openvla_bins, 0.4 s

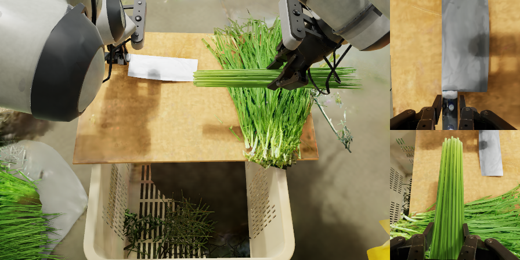R 173 -118 863, -46 41 78, 3 -88 48, 45. L -192 -196 1035, 7 35 93, -2 94 -35, 29. Camera 863, 2 -47 -88

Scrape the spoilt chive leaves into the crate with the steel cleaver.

47 141 129 127 127 133 14 126 131 138 117 135 123 0
